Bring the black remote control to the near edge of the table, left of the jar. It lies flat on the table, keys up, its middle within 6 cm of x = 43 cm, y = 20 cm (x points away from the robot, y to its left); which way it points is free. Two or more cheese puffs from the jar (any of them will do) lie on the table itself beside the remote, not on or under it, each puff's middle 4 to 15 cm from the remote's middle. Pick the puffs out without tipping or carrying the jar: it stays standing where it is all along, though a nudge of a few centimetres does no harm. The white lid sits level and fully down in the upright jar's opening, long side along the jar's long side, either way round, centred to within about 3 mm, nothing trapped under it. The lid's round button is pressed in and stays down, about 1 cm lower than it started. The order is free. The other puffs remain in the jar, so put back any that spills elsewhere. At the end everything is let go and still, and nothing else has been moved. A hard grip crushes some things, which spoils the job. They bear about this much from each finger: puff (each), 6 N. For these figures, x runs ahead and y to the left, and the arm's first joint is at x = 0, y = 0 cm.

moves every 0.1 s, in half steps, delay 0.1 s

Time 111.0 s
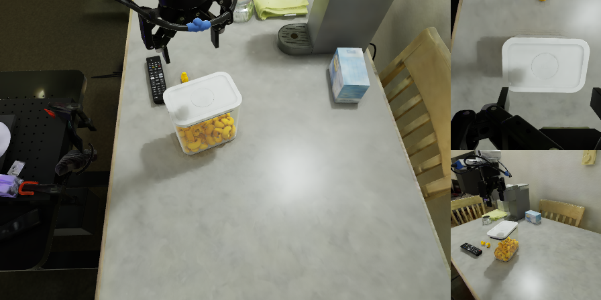C564 R484601349499600502591500540087e370501339

R496500501
hold
hold
hold
hold
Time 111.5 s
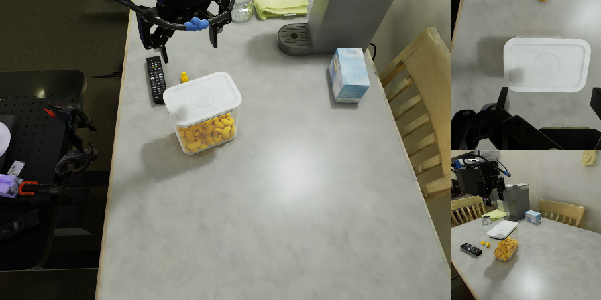C564 R484601349499600502591500540087e370500339

hold
hold
hold
hold
hold
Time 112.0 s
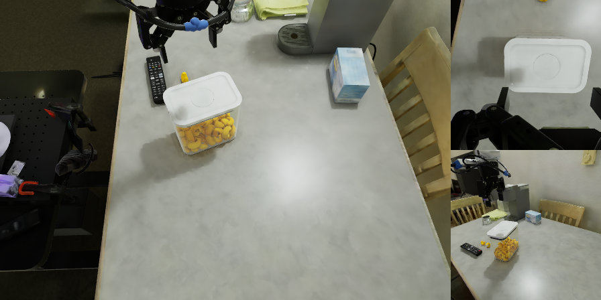C564 R483601349499600502591500541087e370500339

hold
hold
hold
hold
hold
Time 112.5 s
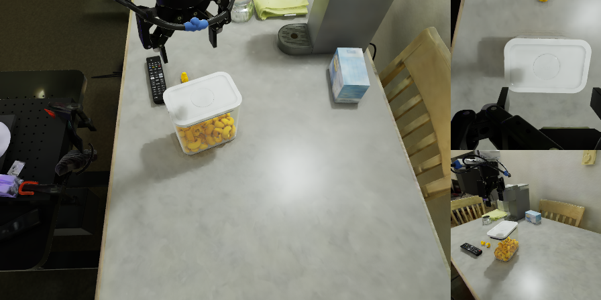C564 R483601349499600502591500541087e370500339

hold
hold
hold
hold
hold
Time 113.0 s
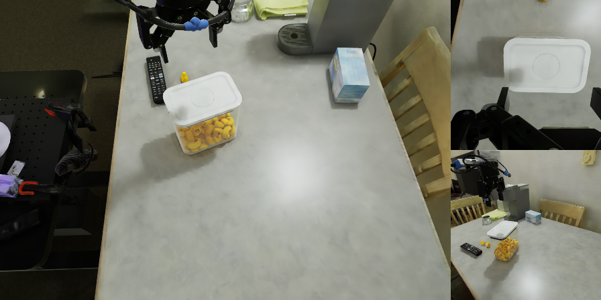C564 R484601349499600502591500541087e370500339

done
